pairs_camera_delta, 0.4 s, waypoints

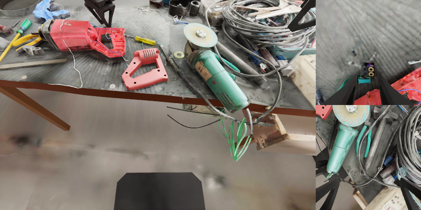R 290 -183 279, -28 27 92, 64 -66 39, 99. L -195 -306 519, -1 51 86, 76 57 -32, 35. Base. Camera 329, 1 -50 -87

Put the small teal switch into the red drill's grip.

R: position x=+0 y=+0 z=+0 rotation rx=+0.1 ry=+0.0 rz=-0.1 | L: position x=-1 y=+10 z=+16 rotation rx=-0.1 ry=+0.0 rz=+0.0 grip=+1
